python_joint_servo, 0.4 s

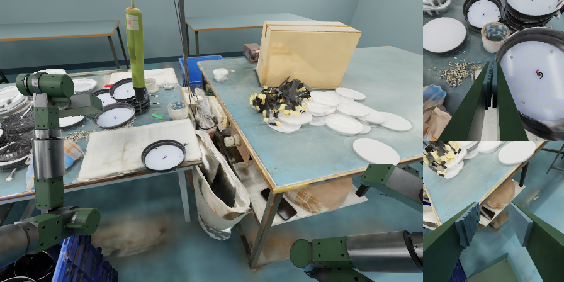R joints 138 -109 -57 -150 -34 132 -30, 458 -413 112, 70 -15 -70, -44 -86 -26, 41. L joints -134 -93 91 -102 8 103 -9, 769 453 116, 68 9 -73, 18 -98 6, 2. Torso joints 569. Base. Head 0 40. Camera 135 1 522, 77 0 -64, 1 -100 0
right.servo_j([2.415, -1.901, -0.988, -2.621, -0.588, 2.299, -0.526])
right.gripper.move(0.041)
left.servo_j([-2.340, -1.619, 1.590, -1.775, 0.137, 1.791, -0.164])
left.gripper.move(0.002)
torso.move(0.569)
base.move(0.000, 0.000, 0.000)
head.move(0.000, 0.699)

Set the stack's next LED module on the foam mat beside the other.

right.gripper.move(0.040)
left.servo_j([-2.190, -1.611, 1.632, -2.074, 0.100, 2.004, -0.134])
left.gripper.move(0.000)
